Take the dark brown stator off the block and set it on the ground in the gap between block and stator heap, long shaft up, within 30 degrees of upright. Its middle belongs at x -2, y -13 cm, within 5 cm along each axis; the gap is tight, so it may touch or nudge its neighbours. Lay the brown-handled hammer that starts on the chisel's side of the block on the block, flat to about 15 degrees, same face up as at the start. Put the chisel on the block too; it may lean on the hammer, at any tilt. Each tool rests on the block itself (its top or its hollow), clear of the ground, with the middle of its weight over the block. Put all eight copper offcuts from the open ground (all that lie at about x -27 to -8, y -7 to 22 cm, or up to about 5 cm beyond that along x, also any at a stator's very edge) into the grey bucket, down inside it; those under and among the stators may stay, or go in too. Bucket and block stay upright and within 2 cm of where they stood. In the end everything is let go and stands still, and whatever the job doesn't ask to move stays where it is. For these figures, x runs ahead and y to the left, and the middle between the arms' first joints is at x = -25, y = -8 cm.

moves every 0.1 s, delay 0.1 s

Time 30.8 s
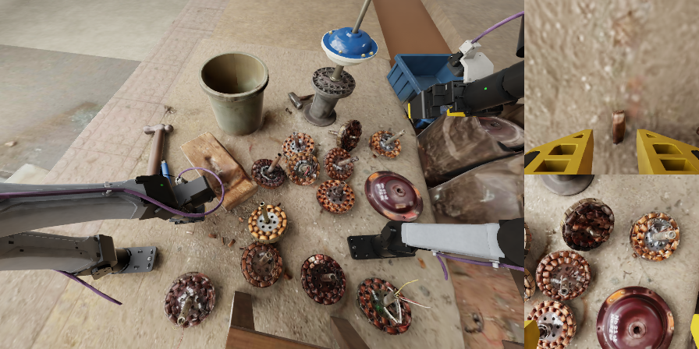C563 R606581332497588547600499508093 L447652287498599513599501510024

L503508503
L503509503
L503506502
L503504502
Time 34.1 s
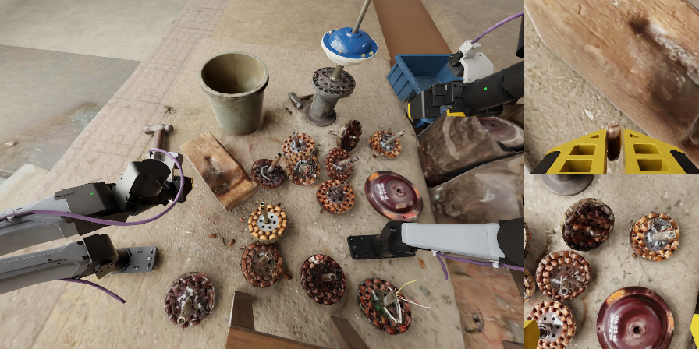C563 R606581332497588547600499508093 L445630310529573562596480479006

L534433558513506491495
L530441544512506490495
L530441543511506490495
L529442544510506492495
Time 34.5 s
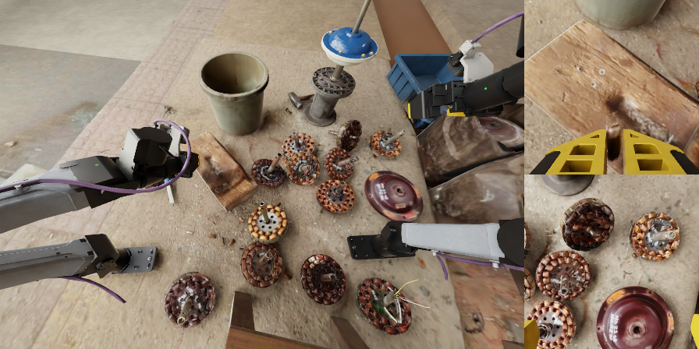C563 R606581332497588547600499508093 L451618325532567567595480476006

L533436556509505493495
L532433558509505493495
L530436555507505494495
L528441553506505496495
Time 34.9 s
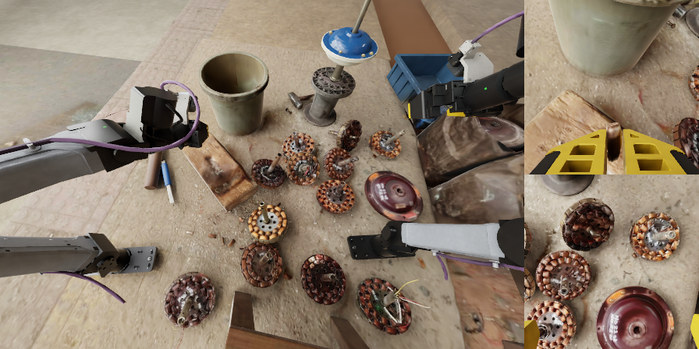C563 R606581332497588547600499508093 L459606341535562570594478473006

L527444551505505497495
L525447550504505498495
L521455543504505498495
L518461537503505499495
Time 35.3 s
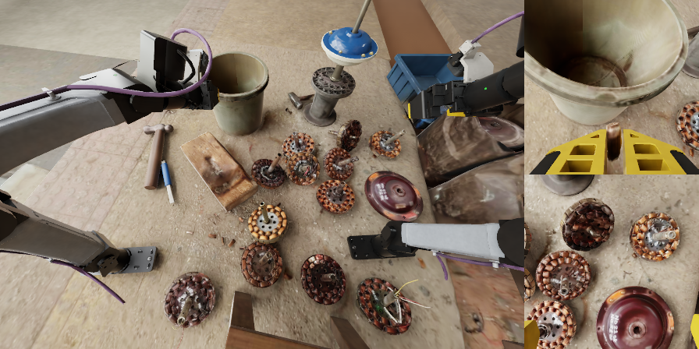C563 R606581332497588547600499508093 L467591360537558572593477471006

L516468531502506500495
L514478533503507503495
L512488534503508505495
L509495530503508506495
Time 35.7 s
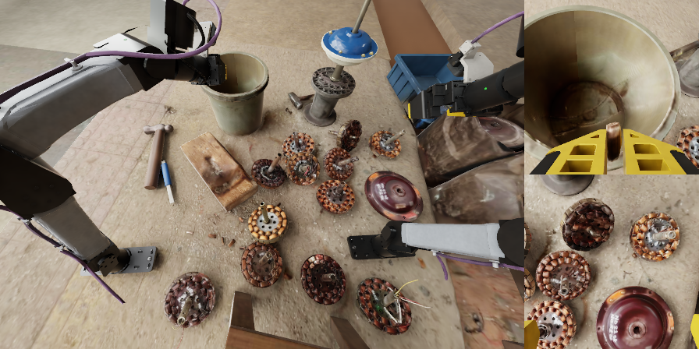C563 R606581332497588547600499508093 L472583374538557573592479468006

L506505525503509507495
L504509519503510508495
L504508515504510507495
L505502515505509505495
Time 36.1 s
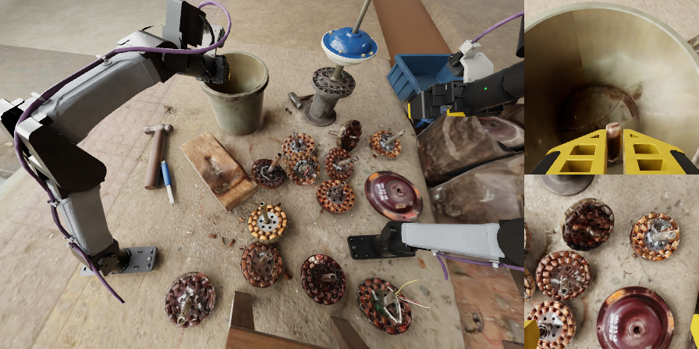C563 R606581332497588547600499508093 L473591385536562570592489462006

L505497512505508503495
L506491511506507501495
L506488509506507500495
L506487509506506500495
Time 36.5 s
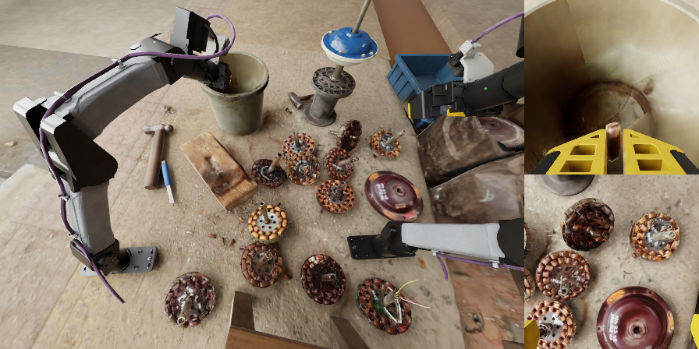C563 R606581332497588547600499508093 L473597388535564568590496458006

L507487509506505499495
L506487509505505499495
L506488508505505499495
L506487508505505498495
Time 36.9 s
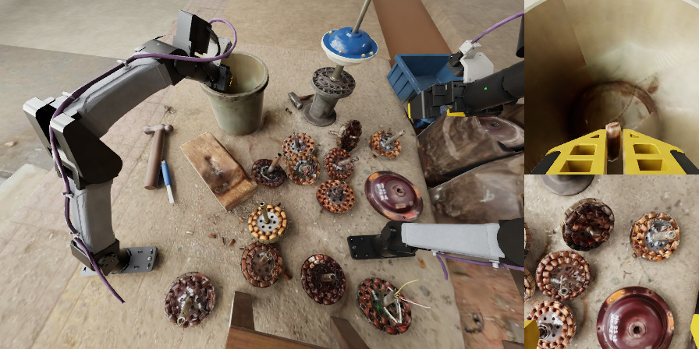C563 R606581332497588547600499508093 L473599390535565568589499455006

L505486506504504498495
L506484505504503497495
L506482503504503496521
L506482502504503496521
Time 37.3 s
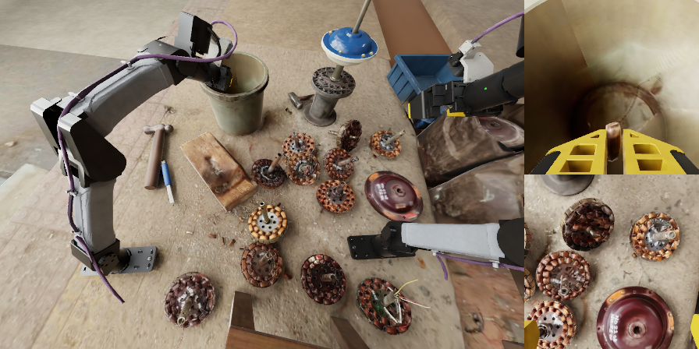C563 R606581332497588547600499508093 L473600392535565568589501453008

L505482502504503496516
L505482502504502496500
L505483502504502496500
L504486502503501497500
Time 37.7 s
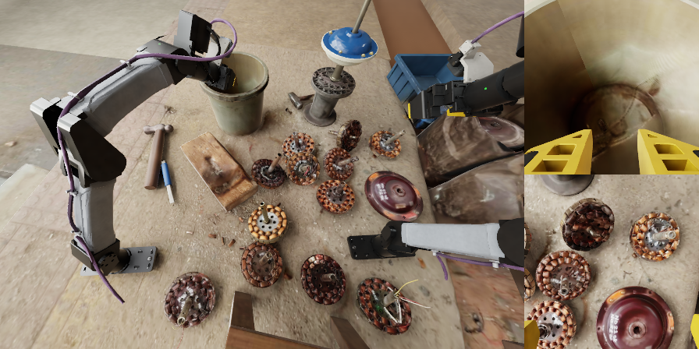C563 R606581332497588547600499508093 L473599392536564568588500452026

L503490501503501498500
L501492501
L500496501
L500496501
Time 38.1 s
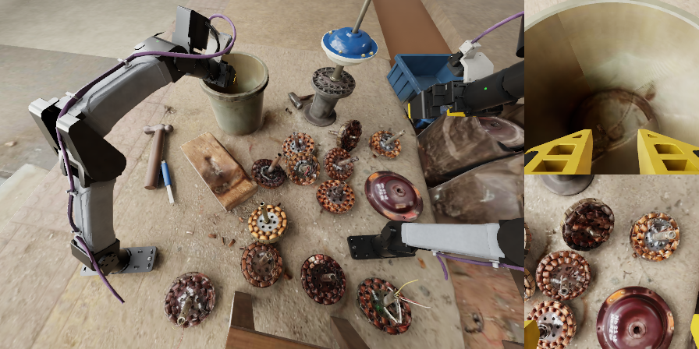C563 R606581332497588547600499508093 L474597392538562568587500451026

L500497501
L500498500
hold
hold
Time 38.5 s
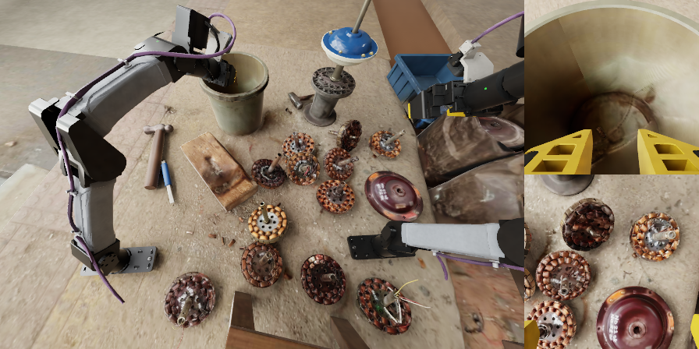C563 R606581332497588547600499508093 L474596392539561569587500451026

hold
hold
hold
L499498499
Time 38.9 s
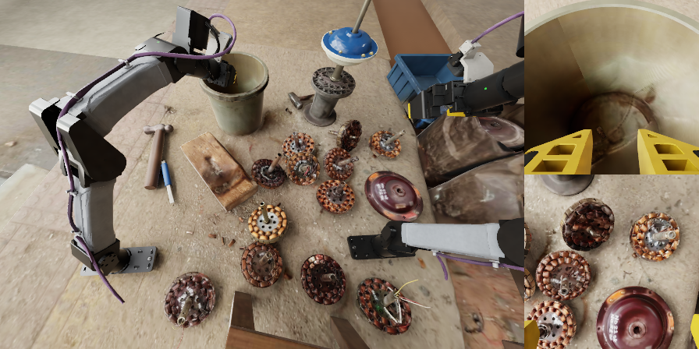C563 R606581332497588547600499508093 L474597392539561569587500451026

L499497499
L499497499
L499497499
L499497499
L499496499
L499496499
L499496499
L499496500
L499496500
L500495500
L500495500
L500496500
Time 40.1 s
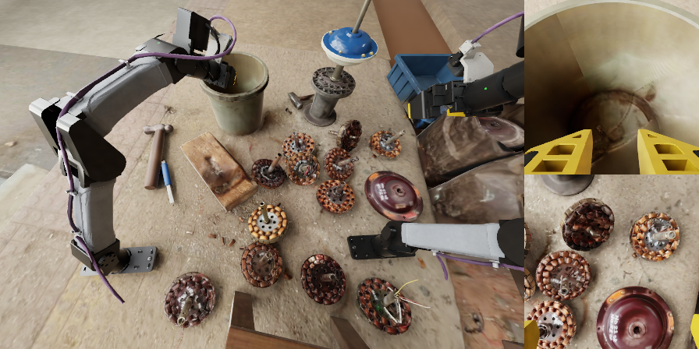C563 R606581332497588547600499508093 L474597392538562568587500451026

L500496500
L500497500
L500497500
L500498500
L498487487499502503500
L496476474497504507500
L494465458496507512500
L493458448495509515500
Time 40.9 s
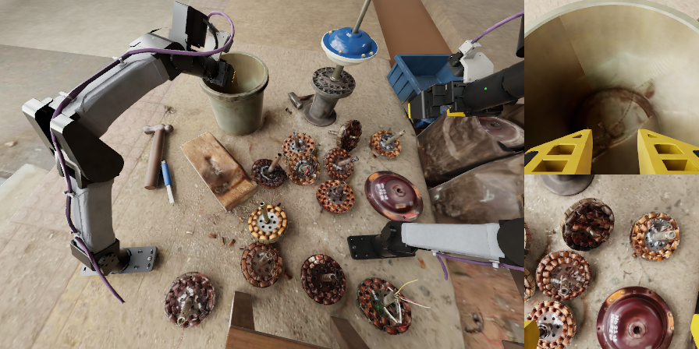C563 R606581332497588547600499508093 L473593390538563568586502450026

L495476441493511519500
L497498440491513522500
L496525441488515525500
L495538445488516527500
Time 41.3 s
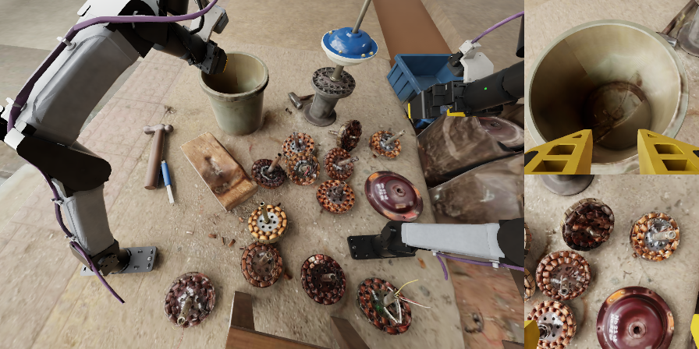C563 R606581332497588547600499508093 L472576375538565566580513441026

L495546448488516527500
L496543450490517526500
L497539450491518525500
L496536451492519523500
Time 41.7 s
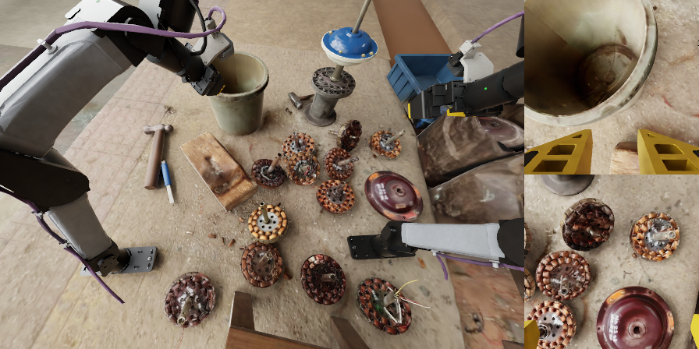C563 R606581332497588547600499508093 L470583361532577555565524428026

L495536451492518522500
L494538451491517521500
L495540451491516520500
L494541452491515518500
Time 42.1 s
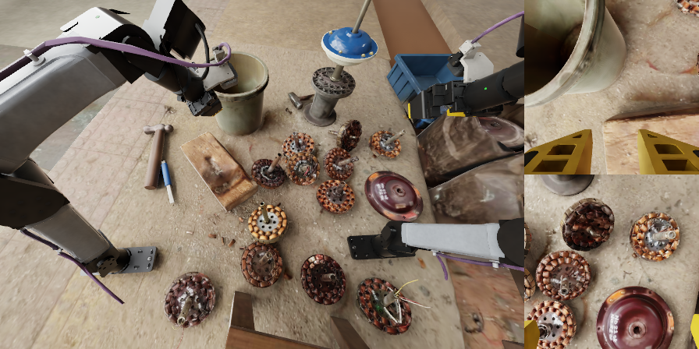C563 R606581332497588547600499508093 L470588349528583548549530418026

L493541452490514518500
L493539453491513516500
L493538453491513515500
L492539452490512515500
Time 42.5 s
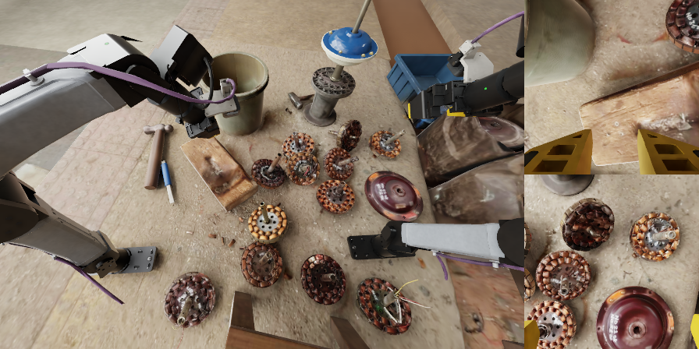C563 R606581332497588547600499508093 L469597334523590538531530410026

L493538454491511514500
L493539454491511514500
L491540454490510514500
L491539455491510513500
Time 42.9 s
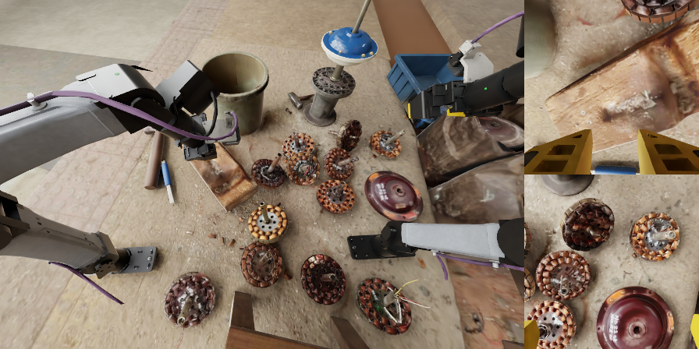C563 R606581332497588547600499508093 L468604323519593531519528406026

L491539456491509512500
L491538456491509511500
L493537457491508510500
L493537457491508510500
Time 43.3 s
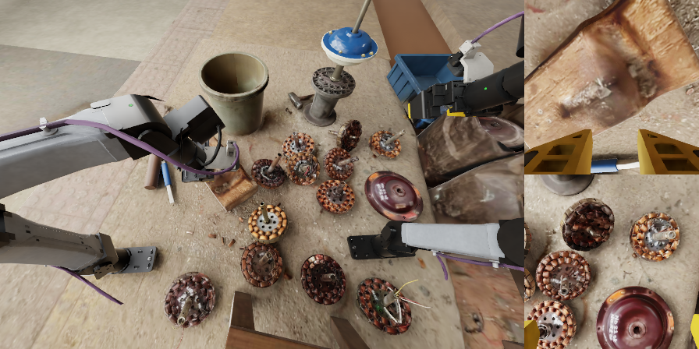C563 R606581332497588547600499508093 L466613309513597523506522403026

L493537456491507510500
L492538455491507510500
L491538455490506509500
L491537455490505509500
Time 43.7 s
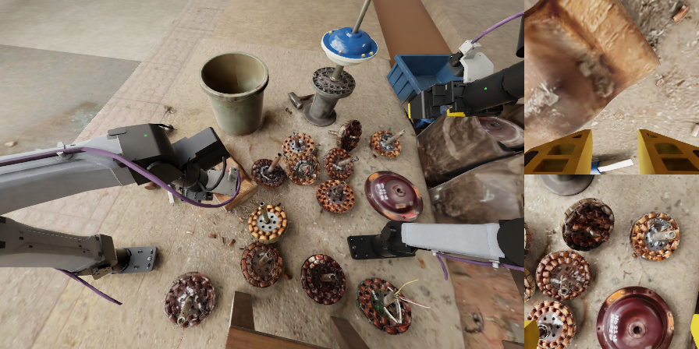C563 R606581332497588547600499508093 L465621299509598518496518402026

L491537454489504508500
L491537453489504508500
L490537453488504508500
L490528465490502507500
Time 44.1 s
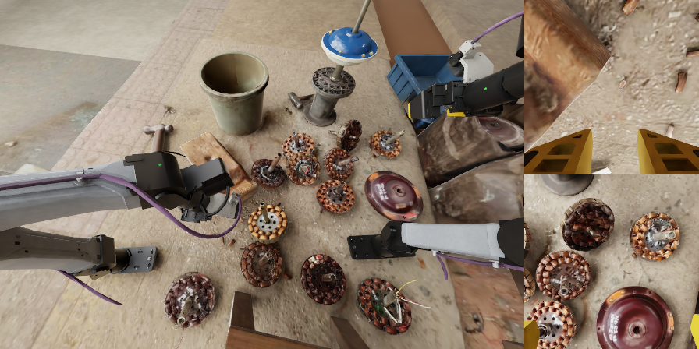C563 R606581332497588547600499508093 L464631286505599511486512402026

L490527469491501507500
L490528472492501507500
L488530471492501508500
L487529473492501508500
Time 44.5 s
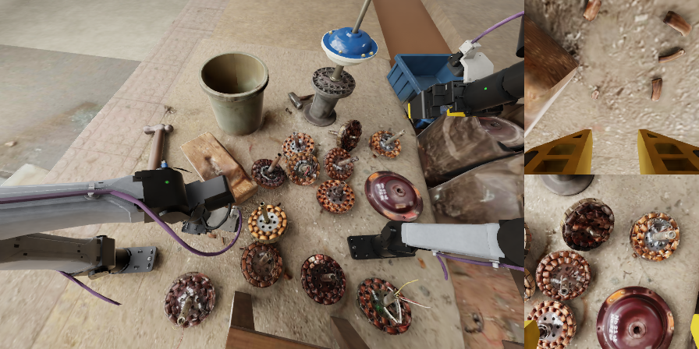C563 R606581332497588547600499508093 L465636280504600507482508402026

L487527476492500508500
L487525478492500509500
L487524479492499509500
L486523481493499510500
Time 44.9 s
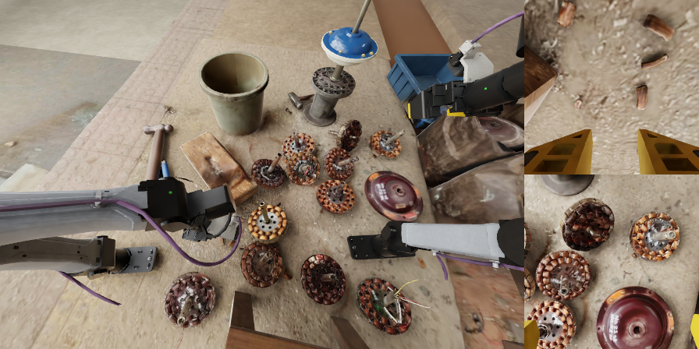C563 R606581332497588547600499508093 L465639276505600505480506402026

L484525483493499510500
L483527485493499511500
L483529486494499511500
L483528486494499511500
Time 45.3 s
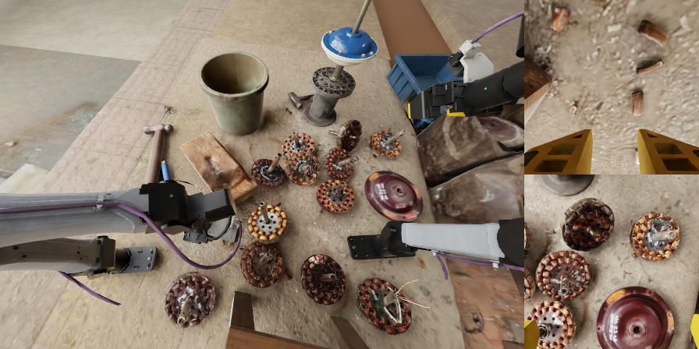C563 R606581332497588547600499508093 L465640275506600505479506402026

L483525486494498511500
L483522486494498511500
L483521486494499511500
L483521486494499511500
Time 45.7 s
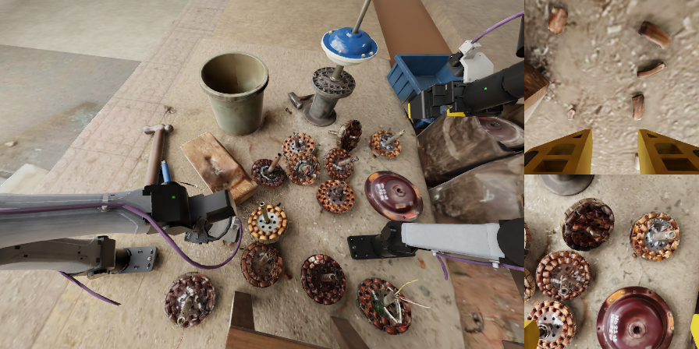C563 R606581332497588547600499508093 L466641275507600505480506402026

L482521486494499511500
L484518488494499510500
L488510492496499507500
L493503495497499504500
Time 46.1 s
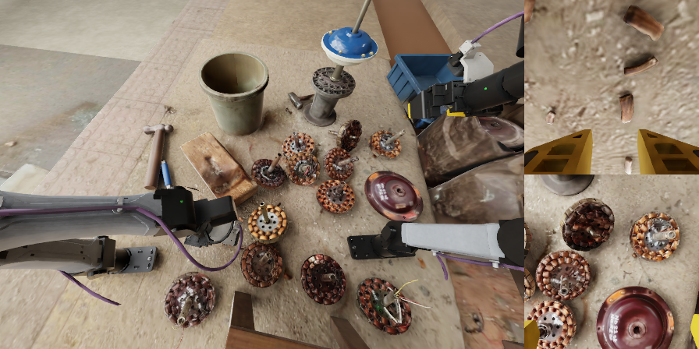C563 R606581332497588547600499508093 L463646273501600501480501402026

L493501497498500503500
L494501498499500503500
L495501499
L496500500
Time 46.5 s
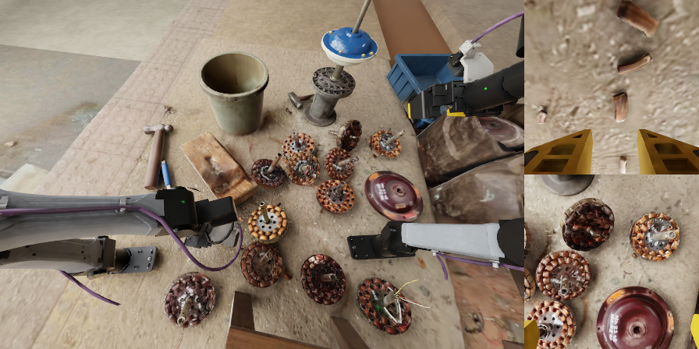C563 R606581332497588547600499508093 L463646272499600500481500402026

L498500500
hold
hold
hold
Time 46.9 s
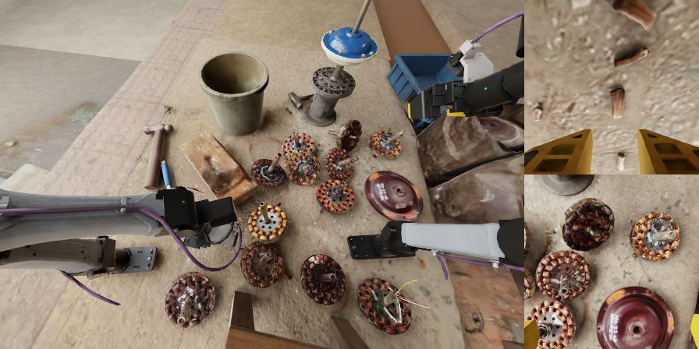C563 R606581332497588547600499508093 L461647272497600499481499402026

hold
L503507499
L504512498
L505516497
L508513499501499497500
L511509502502498496500
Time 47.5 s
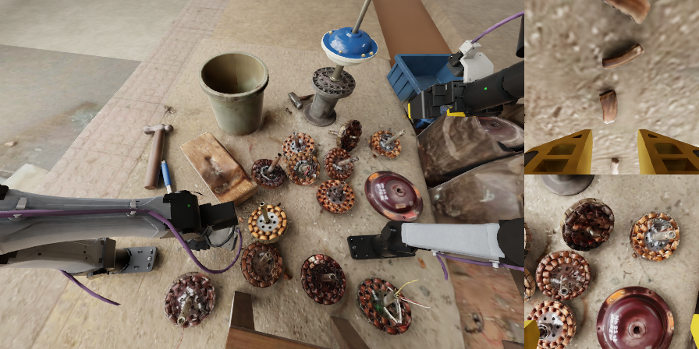C563 R606581332497588547600499508093 L460650270493600498480497402026

L511506503502498495500
L510505504502499495500
L509504504502499496500
L509503503502500496500
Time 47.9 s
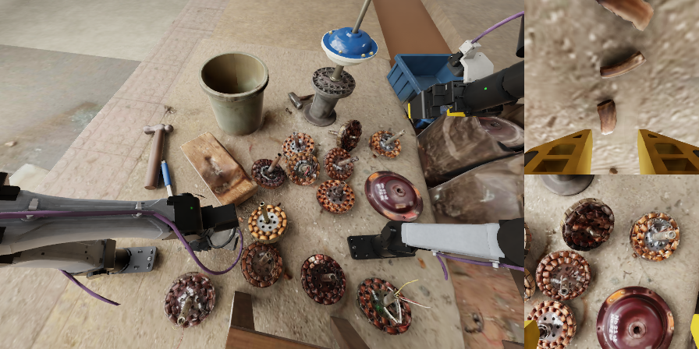C563 R606581332497588547600499508093 L461652270494600498481497402026

L509502503502500496500
L509501504502500495500
L510501504502499495500
L510504504502499495500
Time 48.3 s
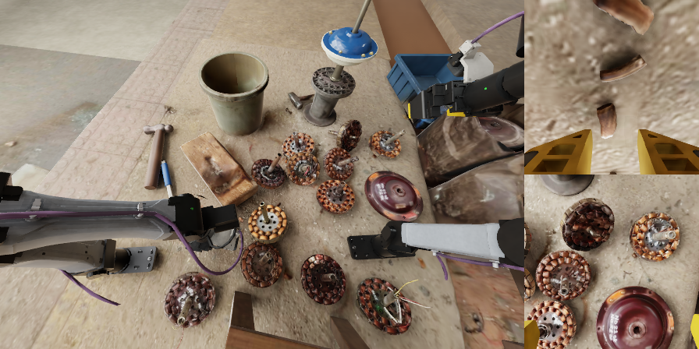C563 R606581332497588547600499508093 L461652270494600498481497402026

L510505504502499495500
L508508504502500496500
L507509504502500497500
L506506503501500497500
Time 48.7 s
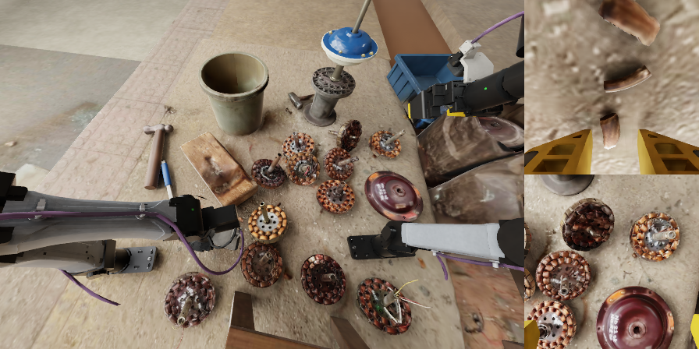C563 R606581332497588547600499508093 L462654270496600499481498402026

L506503503501500497500
L506502503501500497500
L506502503501500497500
L506502503501500497500
L506502503501500497500
L506502503501500497500
L506502503501500497500
L506502503501500497474
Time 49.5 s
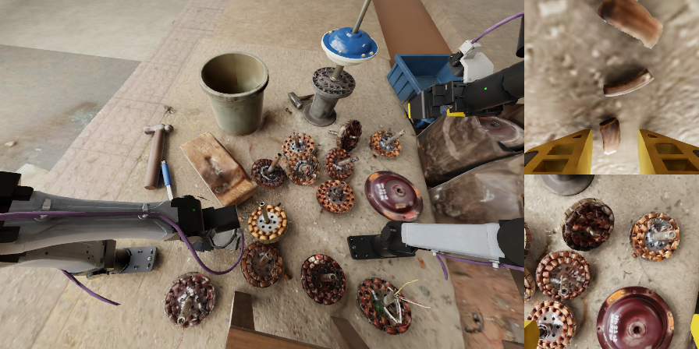C563 R606581332497588547600499508093 L462655270496600499481498402026

L506502503501500497474
L505502502501500498491
L504502502501500498492
L503502502501500498492
L503502502501500498492
L503485505502499498492
L503469508503499497492
L502451525509495493492
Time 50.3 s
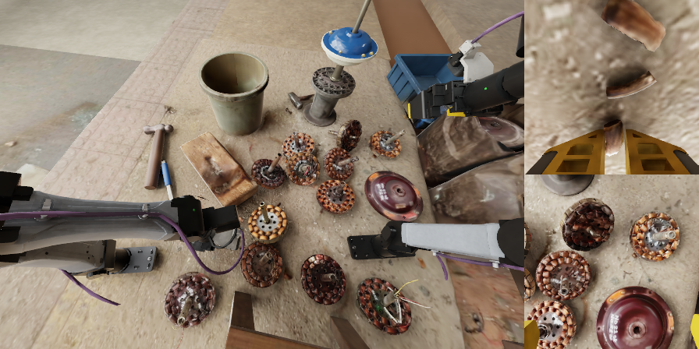C563 R606581332497588547600499508093 L462655270497600499481499402009

L501435542515492490492
L498431557520490487492
L493435564523489487492
L490443565524489488492
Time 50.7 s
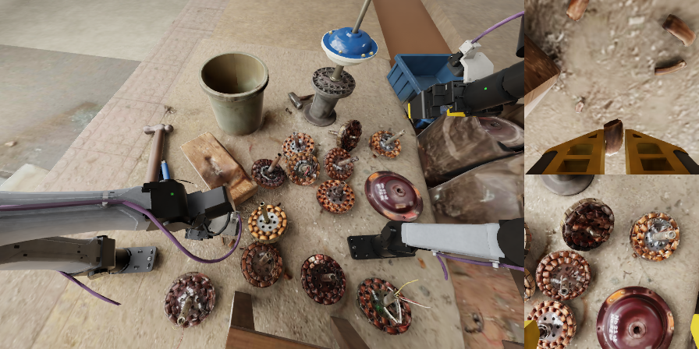C563 R606581332497588547600499508093 L464640280508599510490511401009

L490445566524490488492
L495443569525489486492
L499440571525489483492
L505449554521493485492
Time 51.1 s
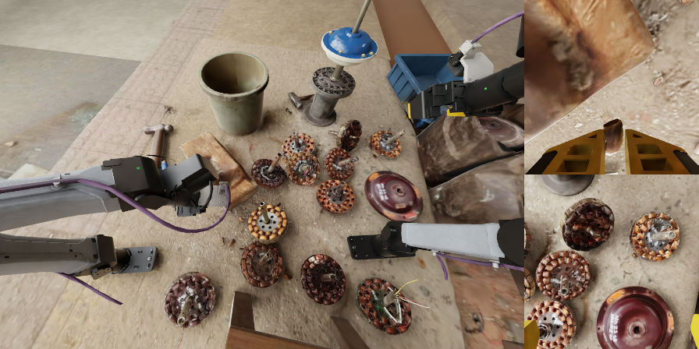C563 R606581332497588547600499508093 L459630297514595528505527404009

L508445556520492483492
L510440562520491481492
L509446553518492483492
L510442558518490482492
